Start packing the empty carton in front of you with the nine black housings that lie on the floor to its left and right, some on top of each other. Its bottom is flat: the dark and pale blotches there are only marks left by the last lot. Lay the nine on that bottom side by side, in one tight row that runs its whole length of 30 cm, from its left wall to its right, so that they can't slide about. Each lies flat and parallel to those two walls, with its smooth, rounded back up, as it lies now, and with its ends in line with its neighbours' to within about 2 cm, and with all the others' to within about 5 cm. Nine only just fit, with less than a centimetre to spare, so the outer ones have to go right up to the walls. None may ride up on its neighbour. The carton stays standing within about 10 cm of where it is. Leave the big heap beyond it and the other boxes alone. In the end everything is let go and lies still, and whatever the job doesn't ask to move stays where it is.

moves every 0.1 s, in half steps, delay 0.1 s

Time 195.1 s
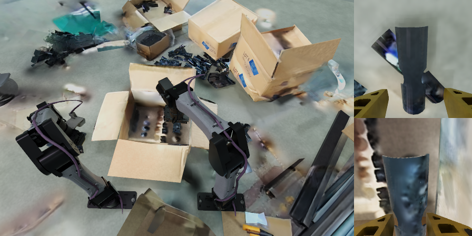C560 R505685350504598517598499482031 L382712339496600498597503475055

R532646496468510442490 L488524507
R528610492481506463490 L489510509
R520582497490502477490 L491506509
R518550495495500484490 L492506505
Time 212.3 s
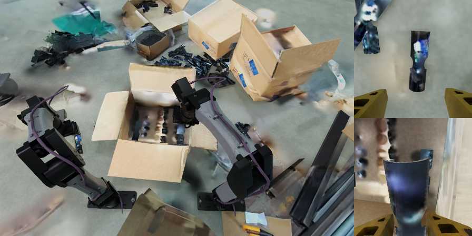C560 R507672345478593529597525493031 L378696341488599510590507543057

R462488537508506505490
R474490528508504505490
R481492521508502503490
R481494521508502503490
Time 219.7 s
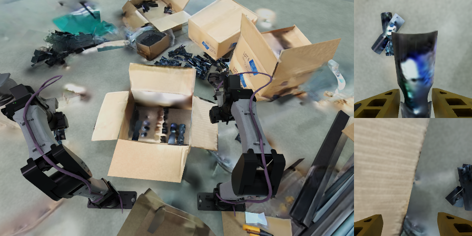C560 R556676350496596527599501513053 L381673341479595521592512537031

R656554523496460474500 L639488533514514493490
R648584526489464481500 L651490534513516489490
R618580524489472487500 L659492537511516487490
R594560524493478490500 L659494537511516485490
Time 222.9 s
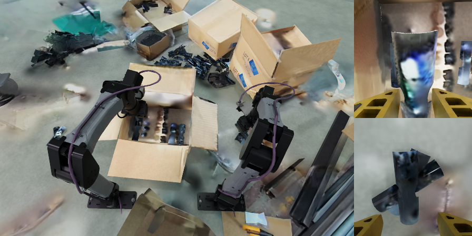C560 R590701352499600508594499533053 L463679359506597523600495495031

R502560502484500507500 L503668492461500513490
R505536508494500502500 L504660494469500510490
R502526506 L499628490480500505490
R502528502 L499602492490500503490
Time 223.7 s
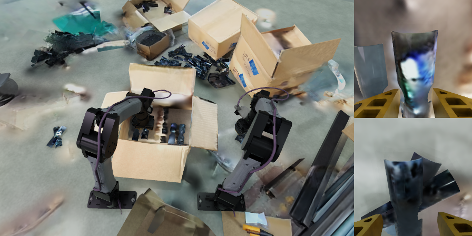C560 R590709353496600502594503533053 L464716360499600500600501495031

R497524492492500505500 L490518477490498503490
R497524492492500505500 L490518475490500503490
R497520492494500502500 L490518473488500505490
R498512494 L490516473488500505490
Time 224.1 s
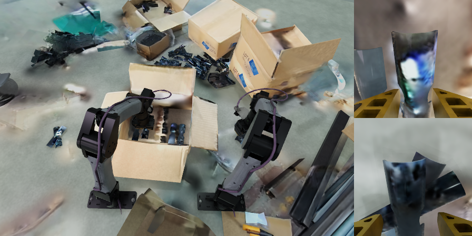C560 R590712352495600500594505533053 L465716360499600501600501495031

R498504498 L490512477490500503490
R498504496 L493508480492500503490
R498504496 L495502486
R498504496 L497500492
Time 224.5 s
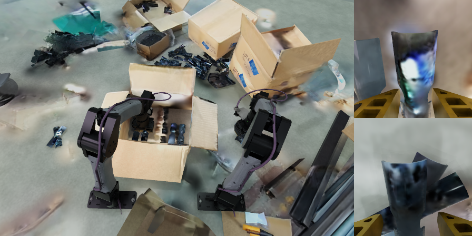C560 R590712352495600500594505533053 L464718357498600497600502495031

R498502496 L498498496
R498502496
R498502496
R498502496
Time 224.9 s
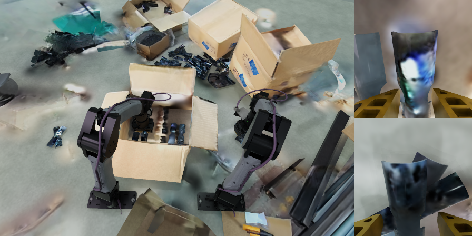C560 R590712352495600500594505533053 L463718356497600496600503495031

R498502496
R498502496
R498502496498500502467 L500498502500500500514
R498502496498500502467 L500498502500500500511
R498502498498500502482 L500498502500500500507
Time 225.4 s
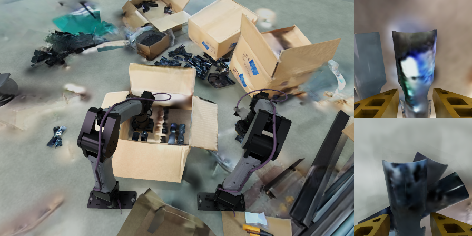C560 R590712352495600500594505533035 L464718356497600496600502495038

R498502498498500500491
R498498498498500500491 L500480504504500500500
R498496498498500500491 L502462506508500497500
R500472496504500498490 L503420508518500495500
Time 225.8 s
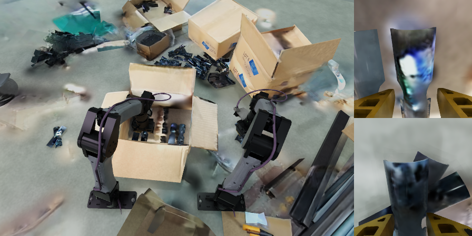C560 R590712352495600500594505533031 L464718356498600495600502495042

R498448496508500495490 L503378510527500490500
R498400494519500491490 L503336512537500487500
R500356502531500486490 L503318512543502485500
R505318510541500479490 L491330511541504489500
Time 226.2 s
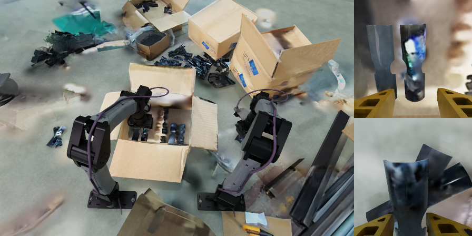C560 R589707350496600502594503533031 L464701356502600507600499495042

R505308512545500479490 L474350508538508493500
R507328514541500481490 L440388504530512502500
R507348516537500481490 L406416502525514508500
R507388516529500486490 L370446499519516517504
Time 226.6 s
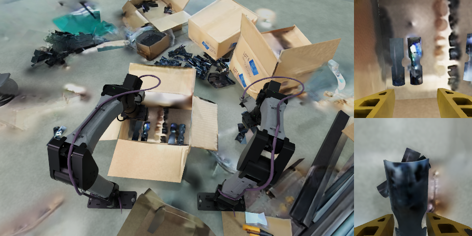C560 R589682351505598521594488532031 L459679357506597524600496492042

R505414514523500488490 L352466498516520523500
R499438512518504493490 L339480493510522527508
R491448513516506497490 L337490489506524530506
R465450512518514503490 L339492491502526530507
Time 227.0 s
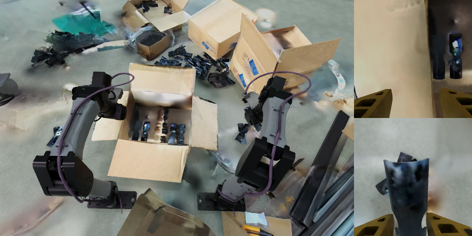C560 R589676351507596526594485531031 L434675356498596528599505490048

R437450512522520506490 L339490491502526530500
R391452512525526514490 L339488493500526530500
R362460507523532520490 L336488499498524530500
R346464507520536527490 L332490506496524528500
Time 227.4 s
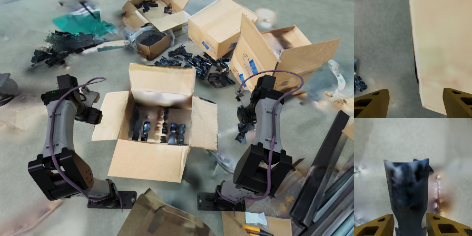C560 R577673351504596529596488525031 L407676352488596526598517485053

R342468507518540531490 L330490504496524528500
R344470505514542533490 L330510502492524523500
R342470505512542535490 L328530502487522519500
R342470505510542535490 L336562503483522509500
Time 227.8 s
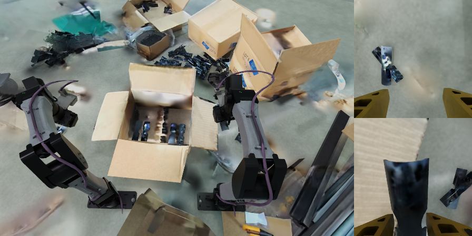C560 R550673350495595531599501515031 L381678350481596520595523479053

R340470507509542537490 L342586501480520503500
R340470511504540536490 L372582501486516499500
R339468517502538534490 L396566503490512499500
R355466522504532530490 L434530509498508502500
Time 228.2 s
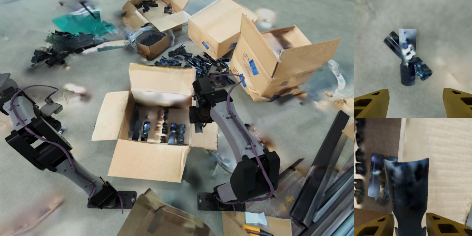C560 R524674348485594529599515502031 L358694348486599508594516471053

R373464521506528526490 L457506513502506506500
R411464520507522520490 L476494508504504506500
R437464522511514515490 L480492507504502506500
R465464522511510511490 L482494505504502506500
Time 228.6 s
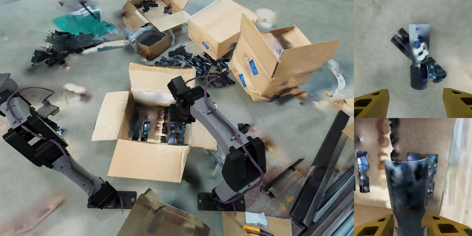C560 R505675347479594527597523493031 L353697348486599507594516469053

R479464521513508509490 L482494505504502506500
R484464523515506509490 L482494505504500506500
R485466519513504507490 L482494505504500506500
R485466519515502507490 L484494505
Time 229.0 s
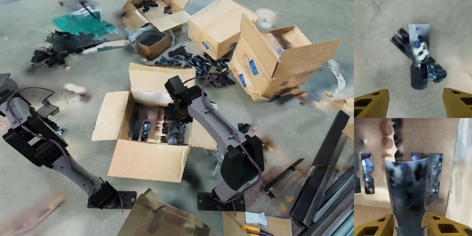C560 R503674348479594527596524490031 L353697348486599507594516469053

R485466519515502507490 L488496505
R487470519513502507490 L492498505
R491474515510502505490 L496500504
R497482510508502503490
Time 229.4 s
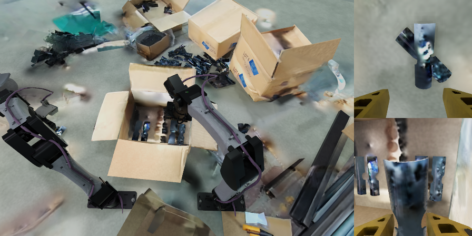C560 R502672349477593530596527490031 L352696349484598509593518469053

R498490506
R502494502
R502494500
R502496498
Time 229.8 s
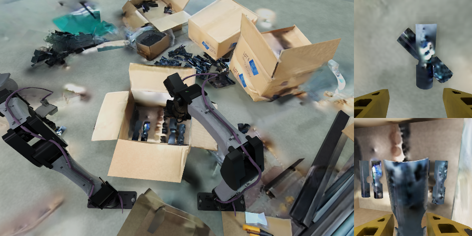C560 R501671350476592532595528490031 L351696349484598509593518469053

R502496498
hold
hold
hold
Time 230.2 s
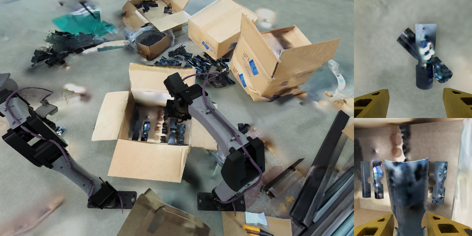C560 R501670350476591533595528490031 L351697349484598509593518469053

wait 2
R496516498494500496490 L502512498496500496500
R492528497490502495490 L502526498493500492500
R476566498477504490490 L504560498487500485500
R462602499465506484490 L508588495483500479500
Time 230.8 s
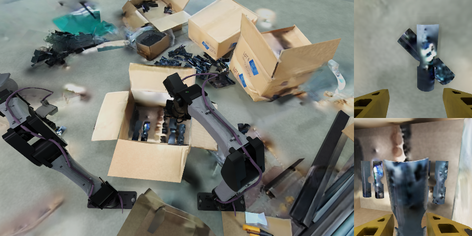C560 R500671350476592533595528490031 L350699350485598508593517469053

R446646502454508477490 L510596493480500477500
R442668500452510473490 L512588493480500477500
R448668500460508477490 L508554495487500485500
R460660501469506480490 L506530496493500492500
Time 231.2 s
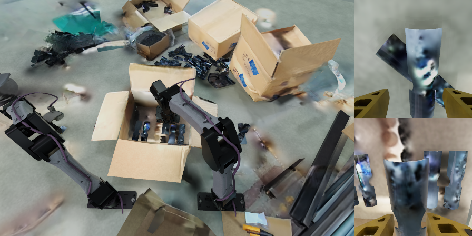C560 R491692352487598514598515484031 L350714350495600499595504468053

R480628499481504487490 L510512493
R488602503489504493490 L510510493
R498570498494502496490 L510510493
R507556489492502495490 L511512491
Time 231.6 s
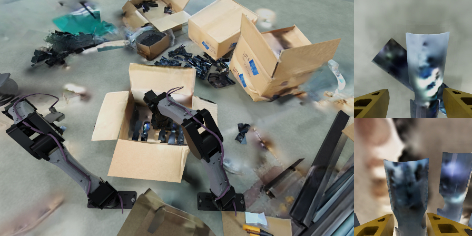C560 R486710352493600506598508482031 L350717350496600498595503468053

R513548483489502493490 L513512491496500494500
R515542481487502491490 L513510489496500494500
R515538479487500491490 L513508491496500494500
R515536479487500491490 L513508491496500494500
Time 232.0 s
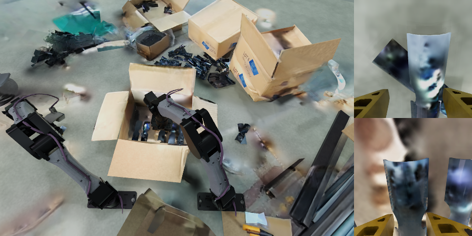C560 R486712353492599507598509481031 L350717350496600498595504468053

R515534479487500491490 L513508491496500494500
R515534481487500491490 L513508491496500494500
R515534481487500491490 L511506491
R513530481489500493490 L508504495
R511516485492500495490 L506504496
